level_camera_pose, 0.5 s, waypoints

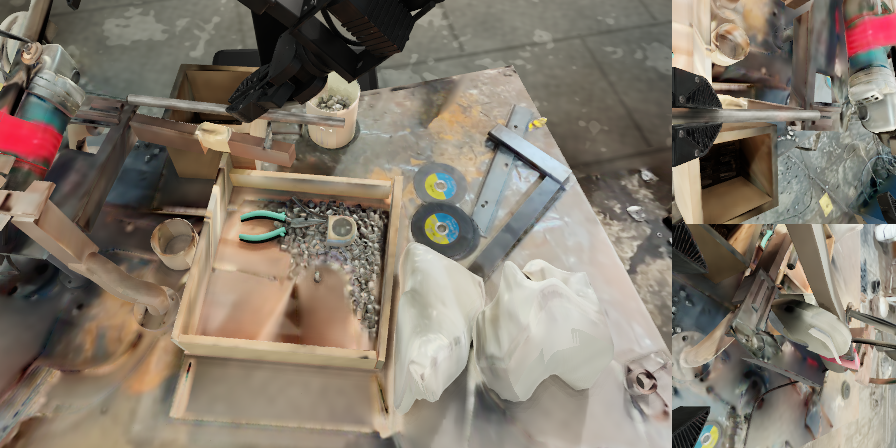R -452 504 585, 23 56 -79, -96 -2 -29, 108. L -134 520 447, -70 71 9, 14 0 99, 15. Camera 747, 0 89 45, 100 0 0
R387626396523556421404498471108 L466630362430571509514500599015

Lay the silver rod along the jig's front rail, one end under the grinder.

L445632363431571514520500598000
